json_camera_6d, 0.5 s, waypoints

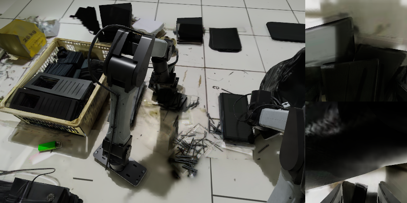R 487 105 786, 75 25 62, 20 79 -57, 39. L 58 -45 881, 19 62 76, 95 9 -30, 76. Camera 717, 0 -58 -82
{"right": {"position": [0.487, 0.105, 0.786], "rotation": [0.633, -0.554, -0.540, 0.204, 0.793, -0.575], "gripper": 0.039}, "left": {"position": [0.058, -0.045, 0.881], "rotation": [0.255, -0.781, 0.571, 0.948, 0.087, -0.305], "gripper": 0.076}}

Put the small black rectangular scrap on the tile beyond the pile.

{"right": {"position": [0.487, 0.108, 0.789], "rotation": [0.633, -0.557, -0.538, 0.208, 0.792, -0.574], "gripper": 0.026}, "left": {"position": [0.054, -0.037, 0.883], "rotation": [0.255, -0.770, 0.585, 0.951, 0.090, -0.296], "gripper": 0.063}}
